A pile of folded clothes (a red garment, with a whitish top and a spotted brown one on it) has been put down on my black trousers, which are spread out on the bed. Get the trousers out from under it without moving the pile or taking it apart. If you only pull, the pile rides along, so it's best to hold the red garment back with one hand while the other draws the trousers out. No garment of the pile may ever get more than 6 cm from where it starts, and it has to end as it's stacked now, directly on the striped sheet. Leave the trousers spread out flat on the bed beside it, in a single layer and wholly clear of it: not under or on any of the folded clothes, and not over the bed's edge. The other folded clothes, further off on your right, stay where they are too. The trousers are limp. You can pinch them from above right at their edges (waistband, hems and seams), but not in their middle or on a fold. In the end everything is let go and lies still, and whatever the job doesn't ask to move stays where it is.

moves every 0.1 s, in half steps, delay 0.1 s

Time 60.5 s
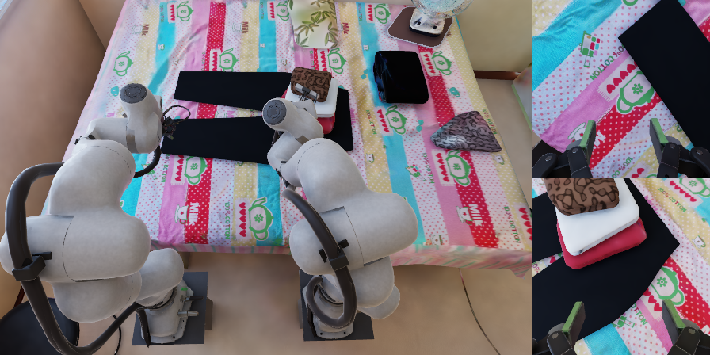C562 R538731432533579551585498447090e542632296 L412739412492598518565491576066e424629290

R471516564504516502500 L506528552496478496495
R460514577507518510500 L508534554494476496500
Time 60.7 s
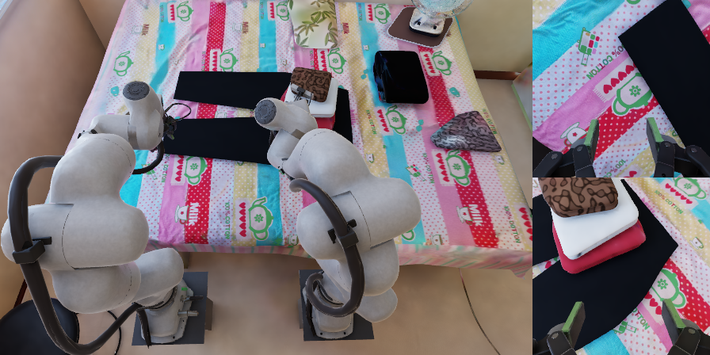C562 R536734435539577550583494444090e547632304 L412741415493598516560491580060e422629295

R469504570505516514500 L507522546496480496500
R465528571503518510500 L508530550494476496494
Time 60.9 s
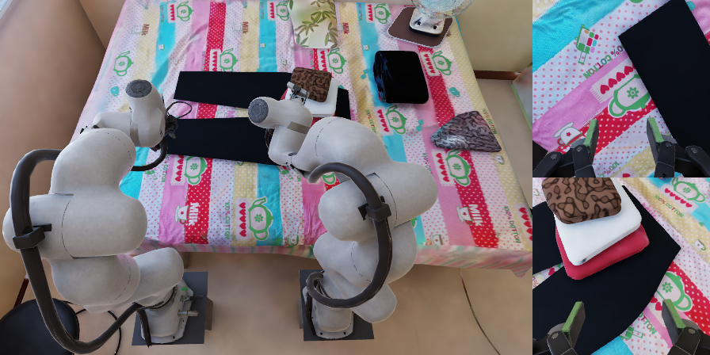C562 R534734439541576551581496441090e558632313 L413744417493599514555492583060e421630300

R461550571502518506500 L510538553492472495494
R453560576504520500500 L510548557492468495495
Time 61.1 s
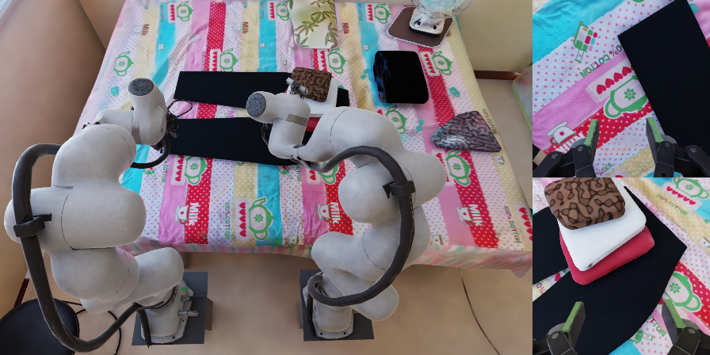C562 R533735443541576550578499438090e566635322 L413746420494599513550492586057e419630304

R458550561502516500500 L509538547492476497500
R462556563502516498500 L509544547490474495493
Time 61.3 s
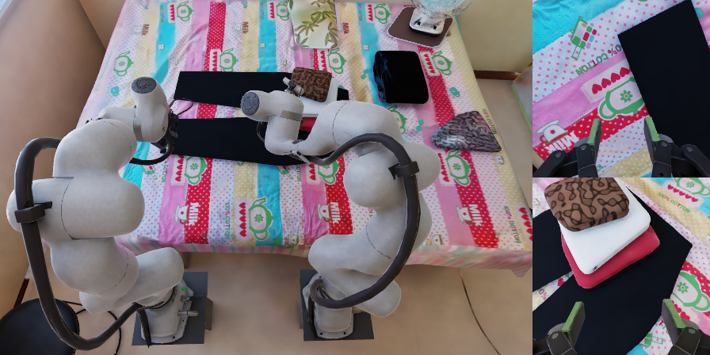C562 R530739447544575549576499434090e569639331 L414750422495599511544492589054e418631309

R467558569506518496500 L511546547490472495493
R468562577507520491500 L512552549490468495495
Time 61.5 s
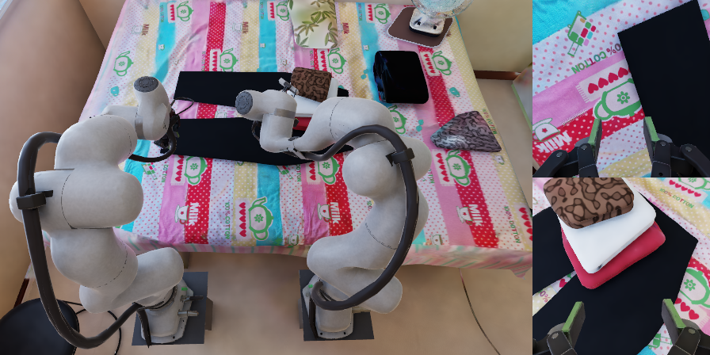C562 R527743451546575548573499432090e569644338 L415753425496599509539493592050e416633313

R472550562506516494500 L511540543492476497500
R474558562506518494500 L513546539490474497500
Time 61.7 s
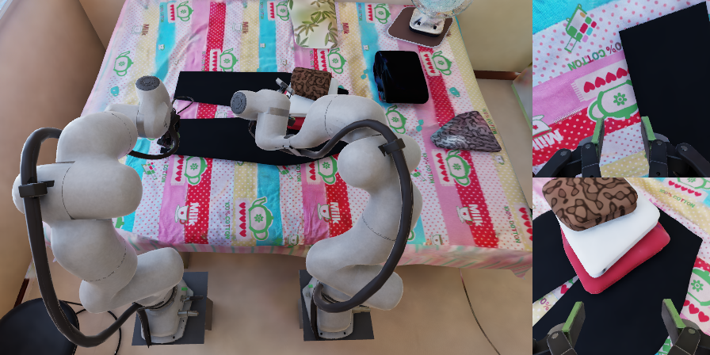C562 R525747455549573548571499429090e568649344 L415757427497600507532495595047e414634318

R481564564507518491500 L515550537490472495500
R481570570509520489500 L515556537490468495500
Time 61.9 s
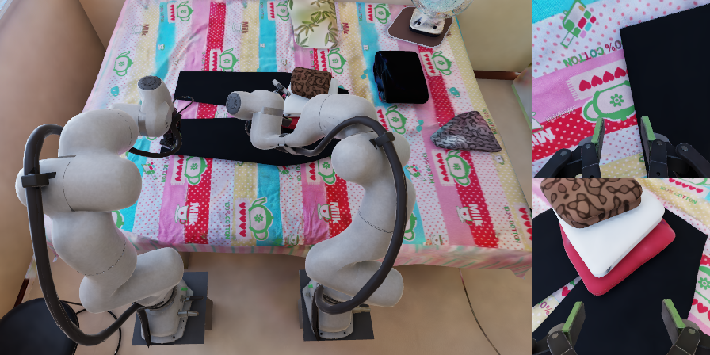C562 R524751458551572547568499427090e565653349 L416761429498600505526496597047e413636322

R482558555505516492500 L510544533492476497500
R484564553505518492500 L508550529494482498500
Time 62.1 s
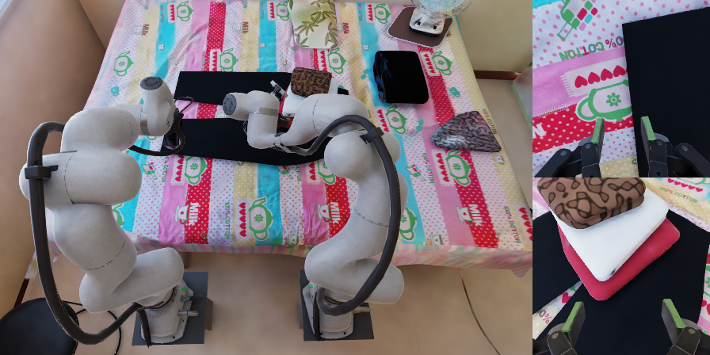C562 R523756462555570546565499424090e562658354 L417765430500600503519498598047e411638326

R490568555507520491500 L508554529496488500500
R492576559509522489500 L510562529496490502500
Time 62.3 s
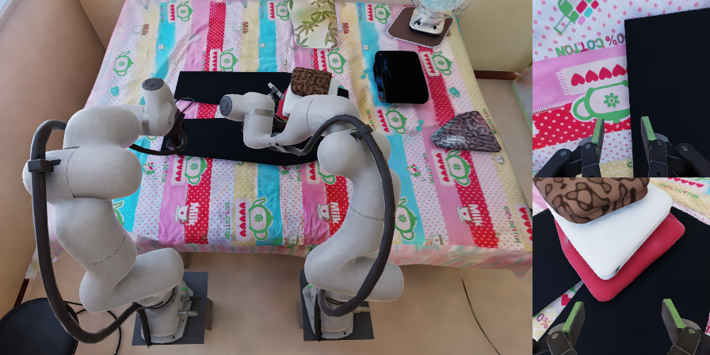C562 R522761464557569544562498422090e559664358 L418769431501600501515499599047e410640330

R492562549507516491500 L508548527498494504500
R491562545507516489500 L506544530
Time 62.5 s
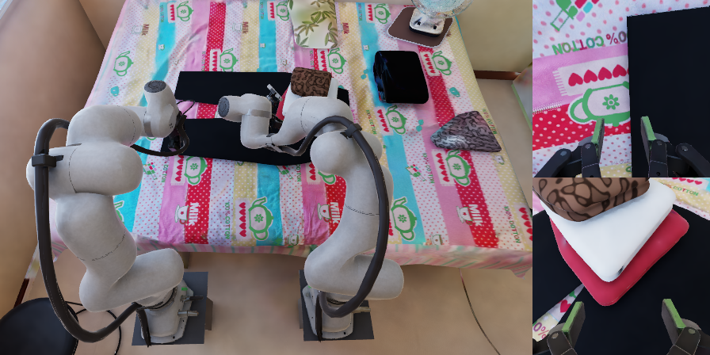C562 R521766467561567543559498419090e556669361 L419773431502600499513501599047e410642333

R493554543507516489500 L504536528
R495548542509516491500 L502532528
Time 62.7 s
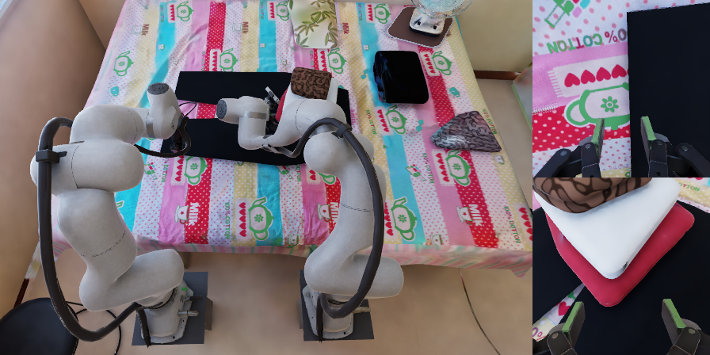C562 R521771469563566542557498418090e553674364 L419776432502600498512501599047e409644335

R495544540509514491500 L502528526
R495538536507512491500 L502524526
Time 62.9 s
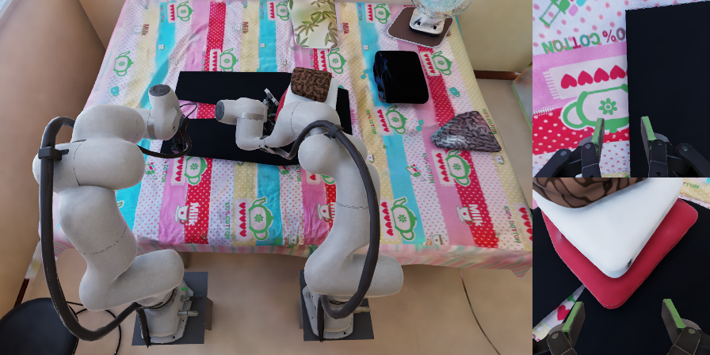C562 R521775471565564541554499416090e550679365 L420779432501600498512502599047e409645337

R496530532505512492500 L502520524
R498518526506510494500 L500512522
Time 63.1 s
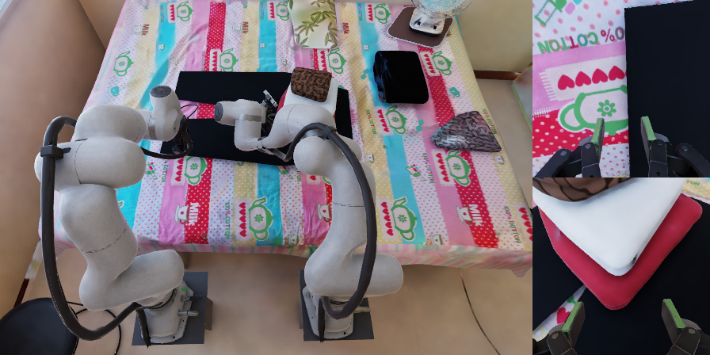C562 R520779473567563540552499415090e548683367 L420781433502600498512502599047e409646338

R498512524506508494500 L500510522
R500510522506508494500 L500508522
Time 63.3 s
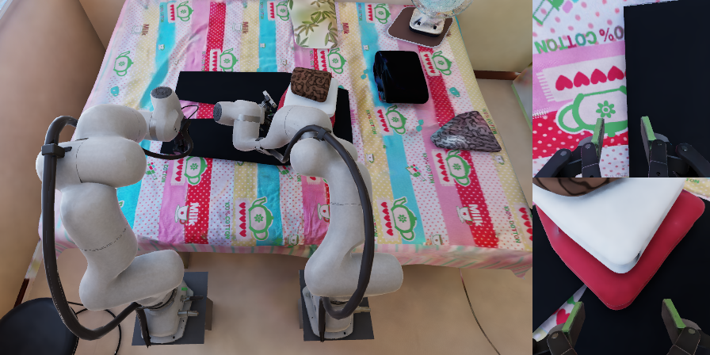C562 R520781474568562539551499414090e546686367 L420782433502600498512502599047e409647339

R499510520506508494500 L500510522
R499512520506508494500 L499510520
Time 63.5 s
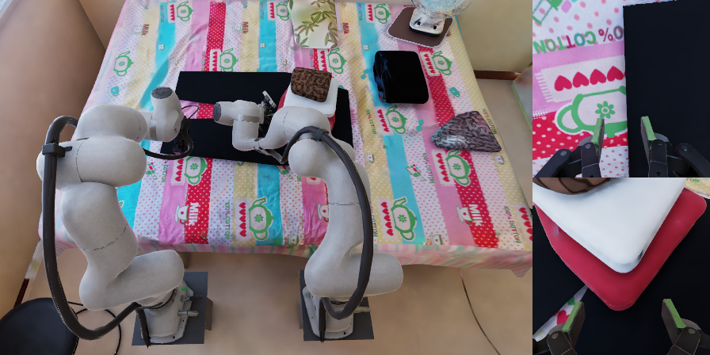C562 R520782475569562539550499413090e545688368 L420782433502600498512502599047e409647339

R497514518506506494500 L499512520
R499510516506506494500 L499510520
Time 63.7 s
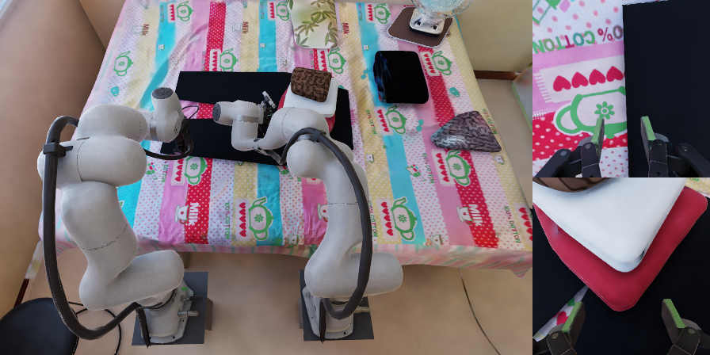C562 R520783475569561538549499413090e544690368 L420783433502600498512502599047e409647340

R499504514504504496500 L499506520
R501498512504504496500 L497502520
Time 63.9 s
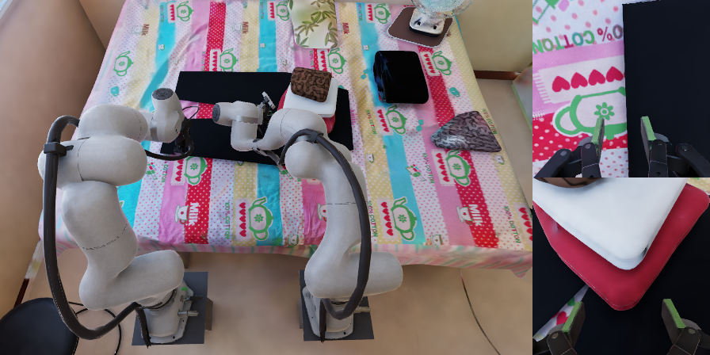C562 R520784476570561538549499413090e543691368 L421784433502600498512502599047e409648340

R501494512504504496500 L497500520
R501494510504504496500 L497500518
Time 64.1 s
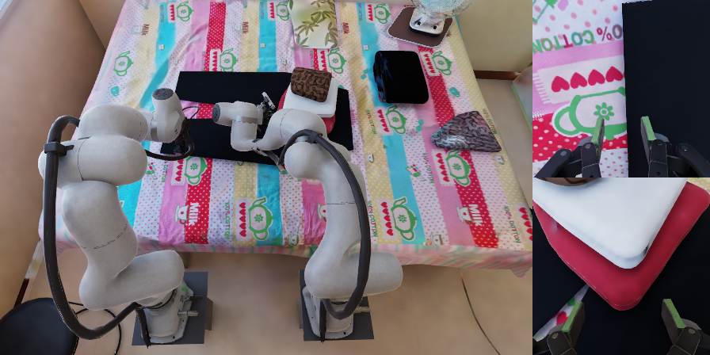C562 R520784476570561538548499412090e543692368 L420784433501600498512502599047e409648340

R501494508504504496500 L499500516
R498496506 L501502510
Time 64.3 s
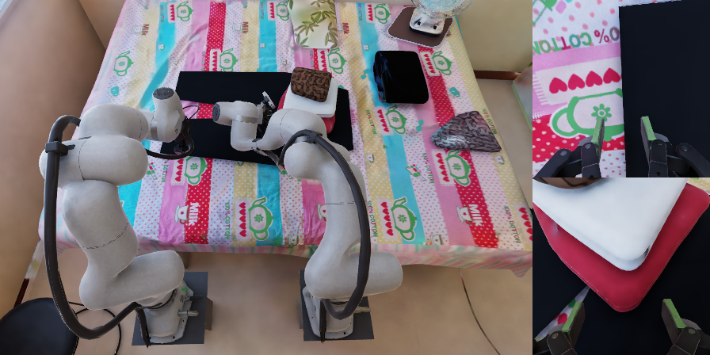C562 R520784476570560538548500412090e542692368 L420784435500600499512501599047e409648341

R498498504 L500502506
hold
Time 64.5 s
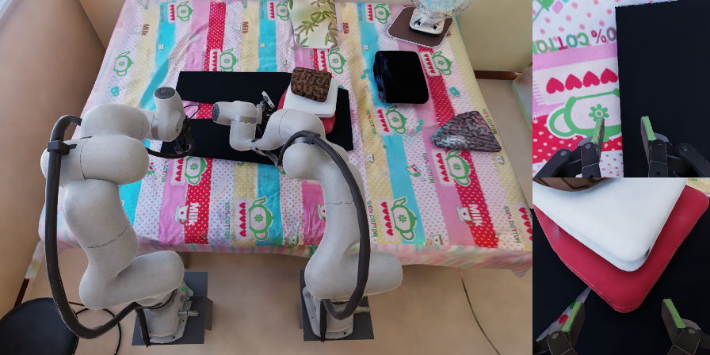C562 R520784477571559538547500412090e542693368 L420784436500600499511501599047e410648341

hold
hold
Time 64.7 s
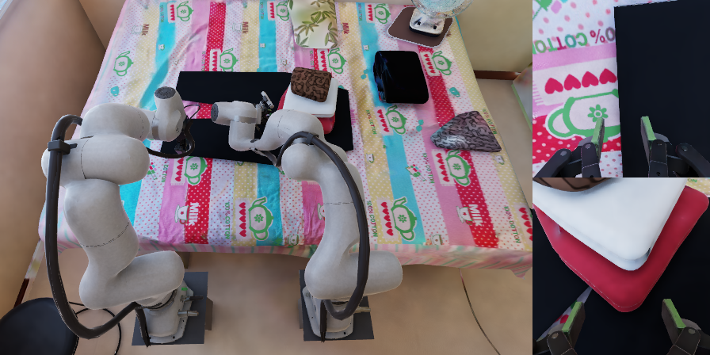C562 R520784477571559538547500412090e541694368 L420784436500600499511501599047e410649341

hold
hold
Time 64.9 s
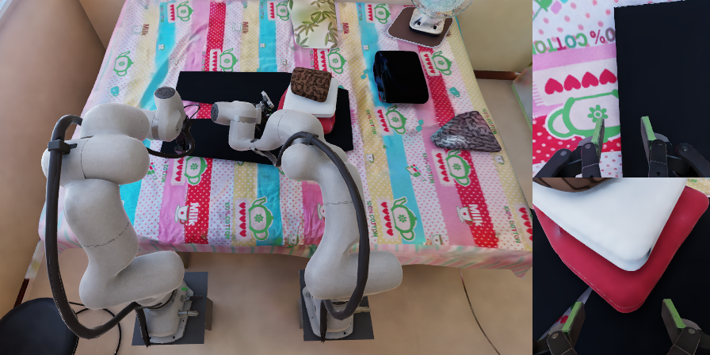C562 R520784477572559538546500411090e541694368 L420784436500600499511501599047e410649342

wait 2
R504504500 L500502498
R508508501 L498506498
R508510503 L498508498
R510514503 L498512498
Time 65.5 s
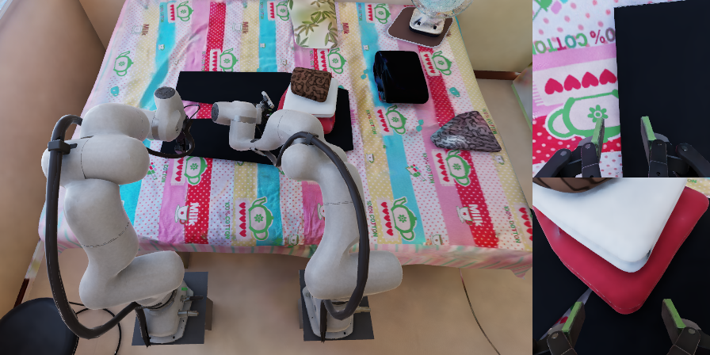C562 R520784477572559537546500411090e541694368 L420784436500600499511501599047e410649342

R510516505 L498516498
R509516507 L498514498
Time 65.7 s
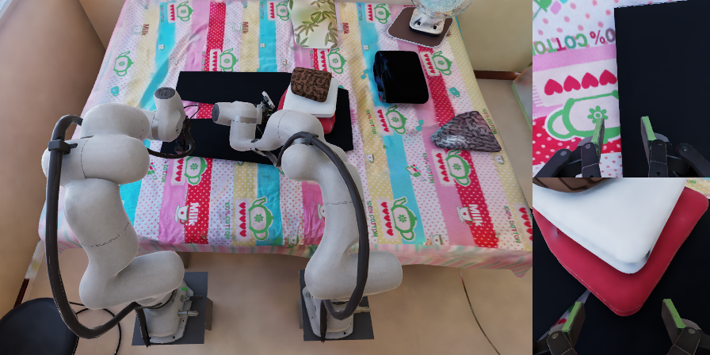C562 R521784477572558537546499411090e541694368 L420785436500600499511501599047e410649342

R509518507 L500514498
R509518509 L500514498
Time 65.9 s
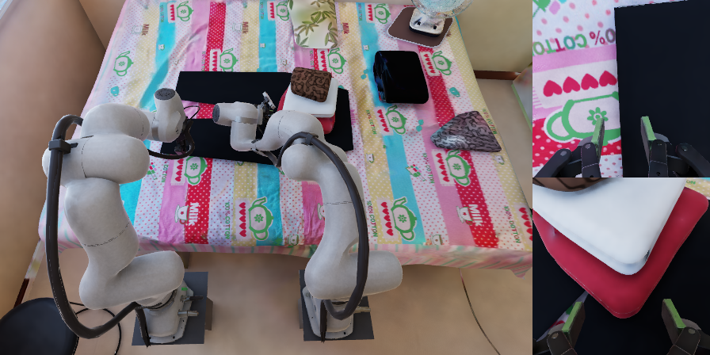C562 R522785477573558537546499411090e541695368 L420786436500600499511501599047e409650342

R507518510 L500512498
R507518512 L498514498502500498500
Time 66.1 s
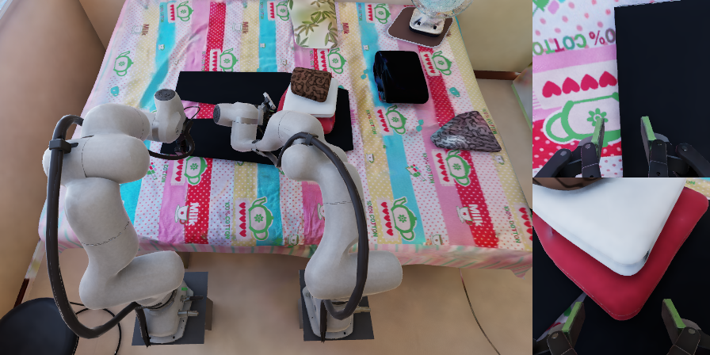C562 R523786477573558537546499411090e541695368 L420787436500600499511501599047e409650343

R509520513 L498514498
R507520514500496504500 L498512498
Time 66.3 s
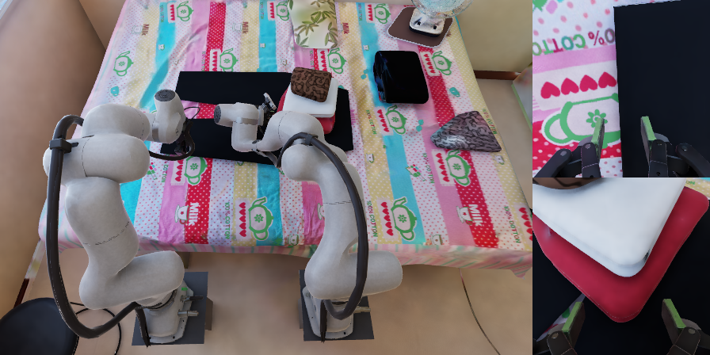C562 R523786478573557537546499411090e541696369 L420788436500600500511500599047e409650343

R507522514500496504500 L500514496
R509522513500496506500 L500514494
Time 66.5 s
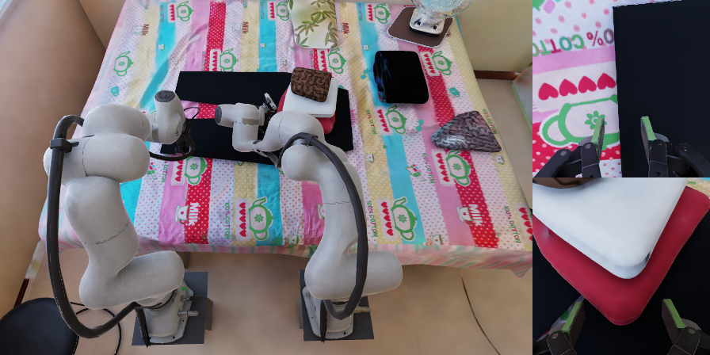C562 R524787478573557537546499411090e541696369 L420788436500600500511500599047e409651344

R507520512498496506500 L500512494
R507520512498498506500 L498514494
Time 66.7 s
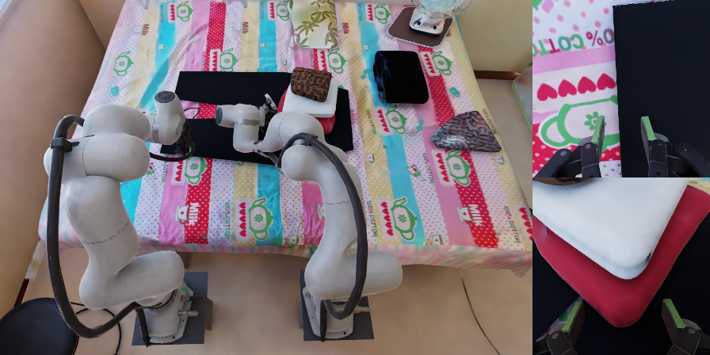C562 R525788478573557537546499411090e542697369 L420789436501600500511500599047e409651344

R509520513500498506500 L498518496
R507520514500496506500 L500518496
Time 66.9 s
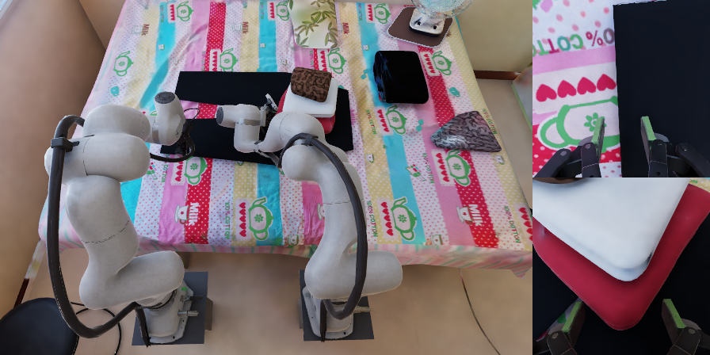C562 R526789479573557537546499411090e542697369 L420790436501600500511500599047e409651344

R503518512500496506500 L500520496
R501514510498496506500 L502520496
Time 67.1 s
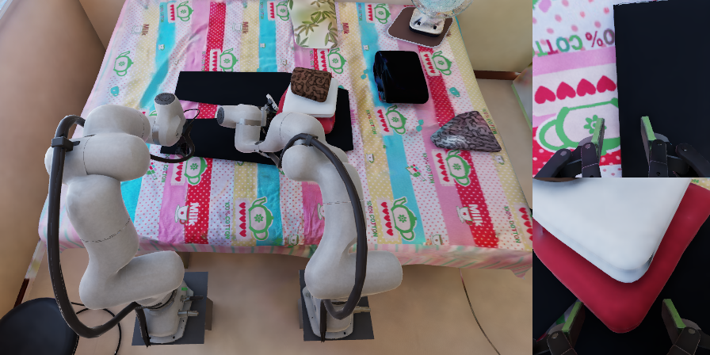C562 R526790479573557537546499411090e542697369 L419791436501600500511500599047e409652345

R499510508 L500518496
R499510508 L500518498
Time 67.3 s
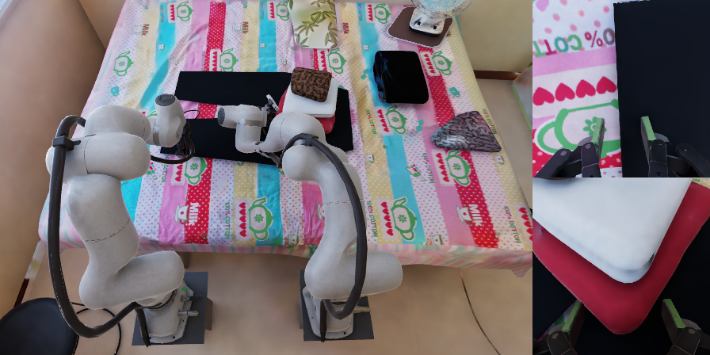C562 R526790479573557537546499411090e542698369 L419793436501600500511500599047e408653345

R499510508 L500518498
R500508506 L500516498
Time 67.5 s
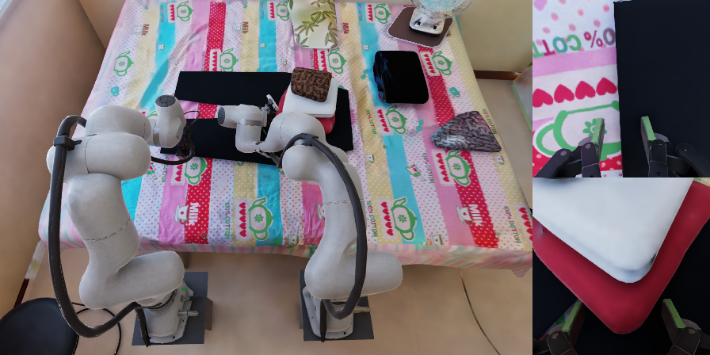C562 R526790480572558538547499412090e542698369 L419794436501600500511500599047e408653346

R500506502 L500518500
L500520500
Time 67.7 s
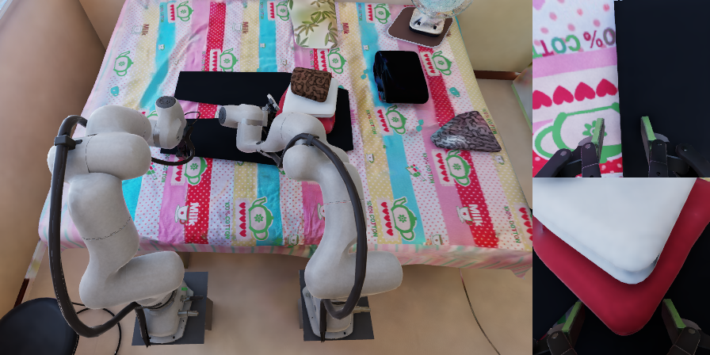C562 R526791480572559538547500412090e543698369 L419795435501600500511500599047e408654347

L500518500
L502522500
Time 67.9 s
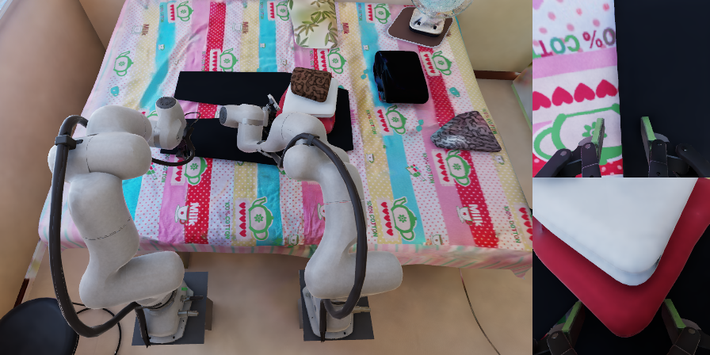C562 R526791480571559538547500412090e543698369 L419796435501600500512500599047e408654347

R500500500500500500500 L500500500
hold
